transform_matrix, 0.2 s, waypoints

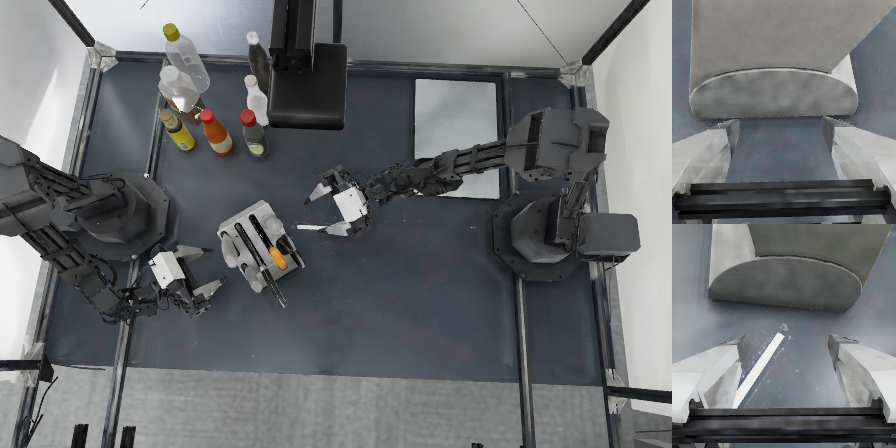R 10 30 77, -25 80 -55, 80 49 35, 61. L -110 236 72, 49 -69 -53, -82 -57 -1, 61. Camera -267 -27 1037, 26 1 -96, 5 -100 0
right matrix: -0.545 0.801 -0.249 0.010 0.352 0.488 0.799 0.030 0.761 0.347 -0.548 0.077; gripper: 0.061
left matrix: 0.293 -0.821 0.490 -0.110 -0.443 -0.571 -0.691 0.236 0.847 -0.014 -0.531 0.072; gripper: 0.061

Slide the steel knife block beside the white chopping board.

right matrix: -0.571 0.776 -0.268 0.008 0.317 0.509 0.800 0.043 0.757 0.372 -0.537 0.082; gripper: 0.062
left matrix: 0.294 -0.821 0.490 -0.110 -0.443 -0.571 -0.691 0.236 0.847 -0.014 -0.531 0.072; gripper: 0.062
